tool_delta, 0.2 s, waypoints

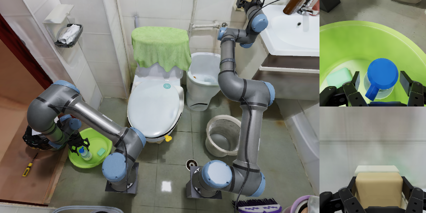R 561 469 1155, 6 1 100, 100 0 -6, 76. L -573 1266 418, 29 77 -57, -89 0 -46, 72. Camera 1376, 1 83 56, 100 -2 0

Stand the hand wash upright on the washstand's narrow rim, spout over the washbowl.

R500499505500500500460 L500500500500500500501
